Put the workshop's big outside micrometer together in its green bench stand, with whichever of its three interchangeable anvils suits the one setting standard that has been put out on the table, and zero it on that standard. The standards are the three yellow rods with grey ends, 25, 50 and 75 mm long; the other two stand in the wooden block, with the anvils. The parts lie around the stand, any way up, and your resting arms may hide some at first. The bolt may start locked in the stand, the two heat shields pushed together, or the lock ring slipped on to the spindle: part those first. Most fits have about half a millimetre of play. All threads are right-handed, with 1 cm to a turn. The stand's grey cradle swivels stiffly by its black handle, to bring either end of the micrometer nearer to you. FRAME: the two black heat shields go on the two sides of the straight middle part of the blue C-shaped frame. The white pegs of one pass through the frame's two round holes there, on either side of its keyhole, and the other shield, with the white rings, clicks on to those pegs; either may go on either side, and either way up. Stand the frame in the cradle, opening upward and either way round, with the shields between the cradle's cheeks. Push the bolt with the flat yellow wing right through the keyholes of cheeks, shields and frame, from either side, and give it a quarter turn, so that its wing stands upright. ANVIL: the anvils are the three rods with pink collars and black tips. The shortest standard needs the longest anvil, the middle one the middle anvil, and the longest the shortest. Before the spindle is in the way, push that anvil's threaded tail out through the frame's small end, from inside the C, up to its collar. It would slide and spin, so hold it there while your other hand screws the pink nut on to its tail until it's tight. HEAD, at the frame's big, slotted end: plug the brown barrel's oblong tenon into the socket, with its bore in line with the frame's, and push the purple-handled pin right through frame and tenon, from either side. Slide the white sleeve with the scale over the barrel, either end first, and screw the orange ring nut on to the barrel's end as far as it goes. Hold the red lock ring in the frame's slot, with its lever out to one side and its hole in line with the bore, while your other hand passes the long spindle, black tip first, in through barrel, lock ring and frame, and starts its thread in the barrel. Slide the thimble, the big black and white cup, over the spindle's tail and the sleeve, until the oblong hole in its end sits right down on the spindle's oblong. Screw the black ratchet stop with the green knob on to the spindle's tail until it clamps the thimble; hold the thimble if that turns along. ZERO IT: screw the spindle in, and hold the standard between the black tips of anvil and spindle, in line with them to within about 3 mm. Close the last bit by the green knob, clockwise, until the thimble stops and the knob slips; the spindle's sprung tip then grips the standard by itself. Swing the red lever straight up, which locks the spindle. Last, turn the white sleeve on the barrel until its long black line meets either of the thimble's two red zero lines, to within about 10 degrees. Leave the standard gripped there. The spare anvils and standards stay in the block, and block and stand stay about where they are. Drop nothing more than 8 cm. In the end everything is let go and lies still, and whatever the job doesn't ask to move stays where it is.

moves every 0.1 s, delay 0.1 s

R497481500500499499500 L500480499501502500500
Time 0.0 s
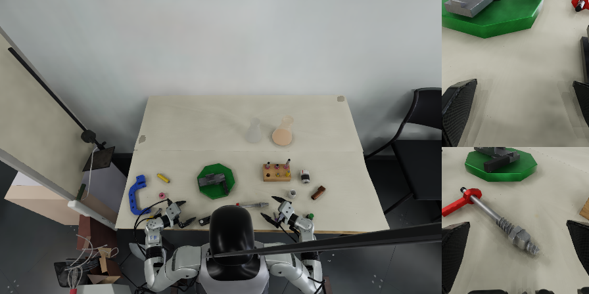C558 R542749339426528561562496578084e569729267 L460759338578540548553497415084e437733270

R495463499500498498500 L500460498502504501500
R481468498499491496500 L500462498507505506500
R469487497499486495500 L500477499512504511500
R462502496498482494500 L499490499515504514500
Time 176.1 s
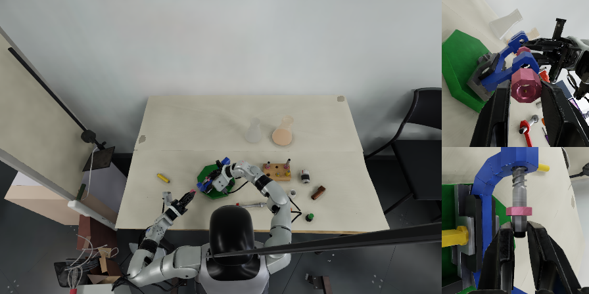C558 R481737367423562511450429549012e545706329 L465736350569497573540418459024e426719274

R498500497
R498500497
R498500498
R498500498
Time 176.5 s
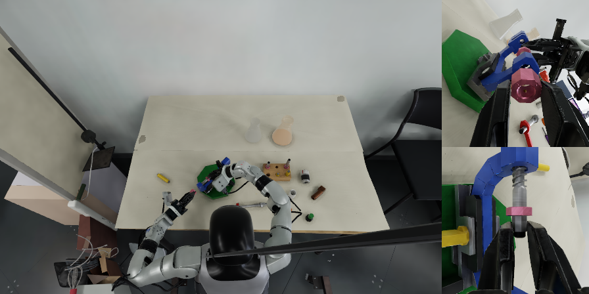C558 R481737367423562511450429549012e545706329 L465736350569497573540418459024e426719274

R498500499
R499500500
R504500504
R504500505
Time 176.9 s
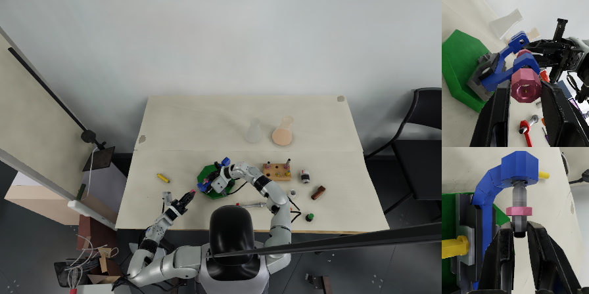C558 R479737365422562508449429548012e545706329 L465736350569497573540418459024e426719274

R504500504
R503500503
R502500502
R501500502
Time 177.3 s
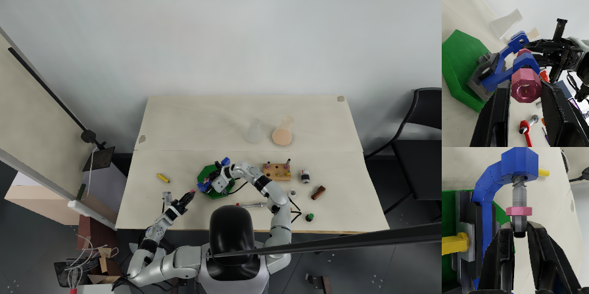C558 R479737366422562509449429548012e545706329 L465736350569497573540418459024e426719274

hold
R499500499
R497500496
R495500494
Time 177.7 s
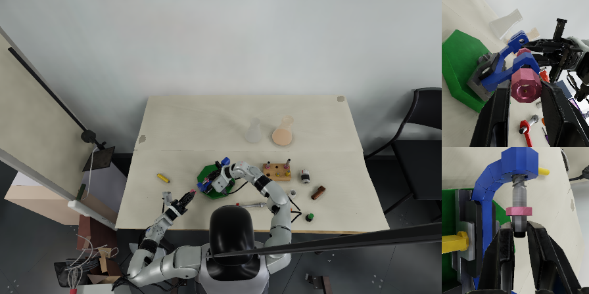C558 R480737366422562510449429549012e545706329 L465736350569497573540418459024e426719274

R493500492
R493500493
R494500494
R494500494500497501490
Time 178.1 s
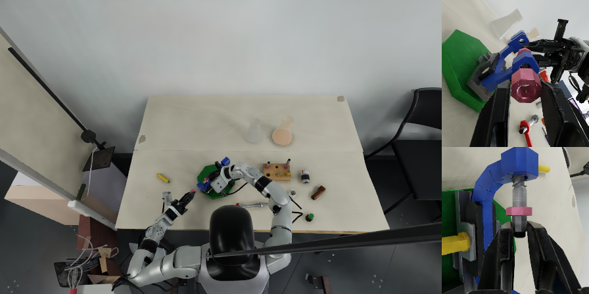C558 R480737366423563512450429550012e546706328 L465736350569497573540418459024e426719274

R494500494500497501490
R494500494500497501490
R494500494500497501490
R495501494500497501490
R495500495
R496500495
R496501495
R497500496
R497500496
R497500496
R497500496
R497500496
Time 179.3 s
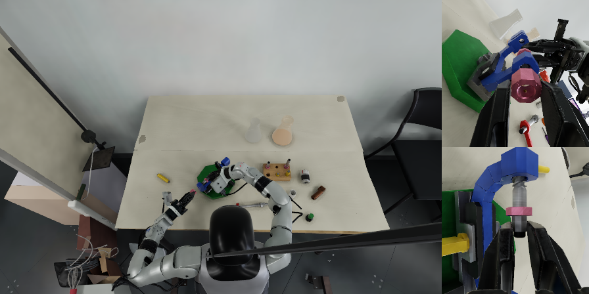C558 R479737366423562511450429550012e546706328 L465736350569497573540418459024e426719274

R497500496
R497500496
R497500496
R497500496
R497500497
R497500497
R497500497
R498500497
R498500498
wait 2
R502500502
R504500504501500499490
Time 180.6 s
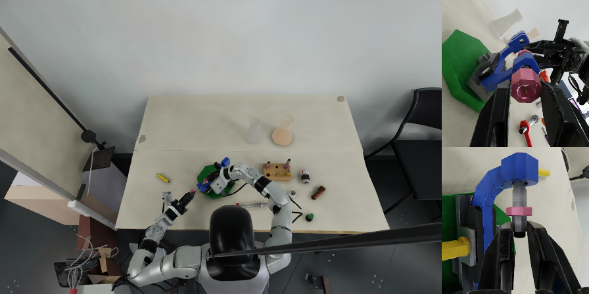C558 R479737365422562510450429549012e546706328 L465736350569497573540418459024e426719274

R504500504
R504500504
R506500507500503499490
R507500508505504502490
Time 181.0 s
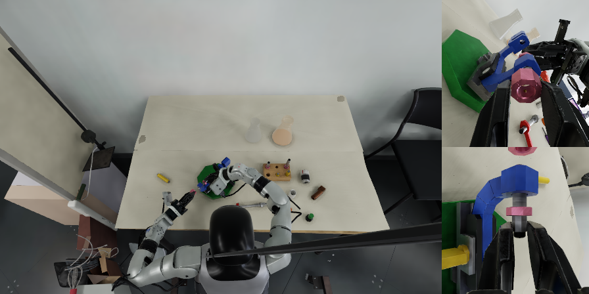C558 R477737363421561507448428547012e546706328 L465736350569497573540418459024e426719274

R506500508509505507490
R506499508508504505490
R507499509505505501490
R508500510498505494490
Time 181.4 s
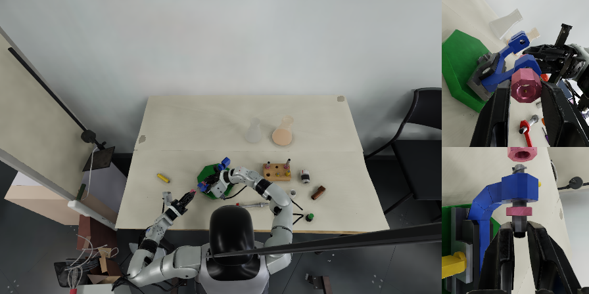C558 R476737362417555510454422542012e547708328 L465736350569497573540418459024e426719274

R508500509493505490490
R509501510489505487490
R510501510488506487490
R510501510492506492490
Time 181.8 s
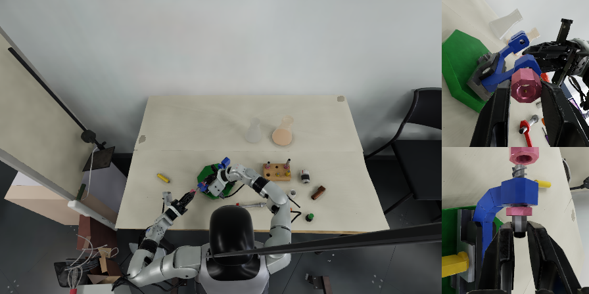C558 R476737362423564505445431547012e545706329 L465736350569497573540418459024e426719274

R510501510496506496490
R509500511503506502490
R509499511508505506490
R509499511508505505490
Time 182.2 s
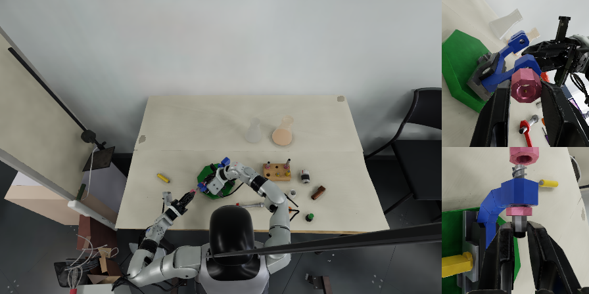C558 R476737361424565504445433550012e543705329 L465736350569497573540418459024e426719274

R509499511505505502490
R509500511502505499490
R510500511502505499490
R510500512502505498490
